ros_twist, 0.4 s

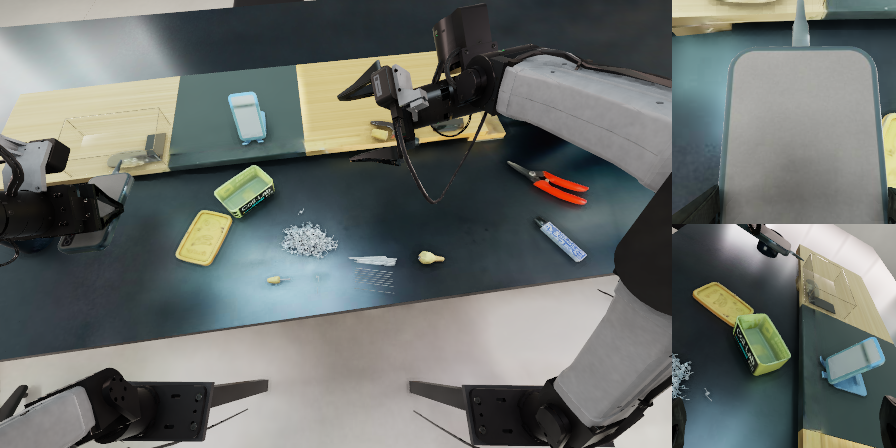R 404 -22 168, -6 95 -31, 88 20 43, 98. L 287 398 104, 52 -3 -86, 10 -99 9, 76. Camera 59 -3 518, 44 1 -90, 1 -100 -1

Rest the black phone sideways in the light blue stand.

right_twist: {linear: {x: 0.022, y: -0.005, z: 0.004}, angular: {x: 0.18, y: -0.24, z: -0.03}}
right_gripper: {position: 0.098}
left_twist: {linear: {x: 0.024, y: -0.061, z: 0.093}, angular: {x: -0.25, y: 0.12, z: 0.00}}
left_gripper: {position: 0.036}
